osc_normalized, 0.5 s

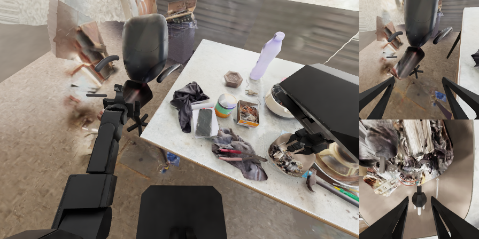R 419 -496 21, -8 16 -98, 93 38 -1, 46. L 607 274 105, 85 10 -52, 2 -99 -15, 99. Base. Camera 218 25 615, 50 0 -86, 0 -100 1

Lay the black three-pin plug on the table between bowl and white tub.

[0.011, -0.012, -0.017, -0.009, -0.009, -0.003, 0.99, 0.000, 0.000, 0.000, 0.000, 0.000, 0.000, -0.98, 0.000, 0.000, 0.000]
